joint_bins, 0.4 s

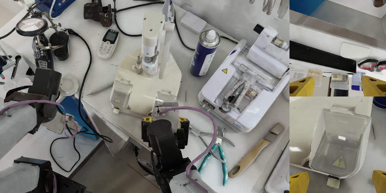R joints 46 94 29 24 17 14, 292 1 53, 72 31 -62, 40 -92 0, 74. L joints 15 69 25 -34 -35 102, 155 373 53, 1 60 -80, -99 -10 -8, 55. Camera 46 -47 831, 35 15 -92, 41 -91 0

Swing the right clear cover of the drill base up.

125 133 132 129 126 126 200 123 140 169 90 173 83 148
